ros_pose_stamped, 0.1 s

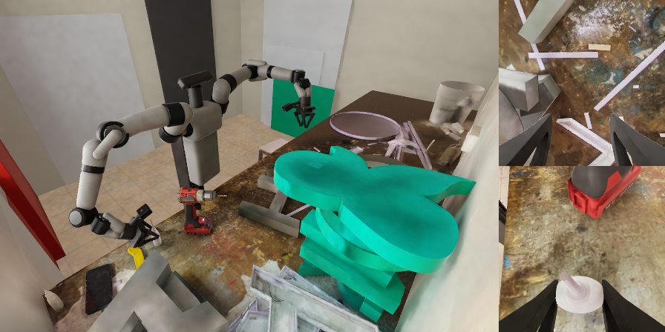R 137 -443 59, 21 71 -67, 95 -30 -1, 36. L 392 306 297, 17 -19 -97, -75 61 -25, 49. Camera 793 -752 804, -47 68 -56, 83 56 0
right_pose: {position: {x: 0.1365, y: -0.4426, z: 0.0590}, orientation: {x: -0.737, y: -0.540, z: -0.324, w: 0.246}}
right_gripper: {position: 0.0359}
left_pose: {position: {x: 0.3922, y: 0.3061, z: 0.2973}, orientation: {x: -0.426, y: 0.896, z: -0.125, w: 0.034}}
left_gripper: {position: 0.0493}

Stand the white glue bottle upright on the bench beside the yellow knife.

right_pose: {position: {x: 0.1368, y: -0.4417, z: 0.0575}, orientation: {x: -0.732, y: -0.543, z: -0.328, w: 0.248}}
right_gripper: {position: 0.0327}
left_pose: {position: {x: 0.3923, y: 0.3061, z: 0.2975}, orientation: {x: -0.426, y: 0.896, z: -0.124, w: 0.033}}
left_gripper: {position: 0.0504}
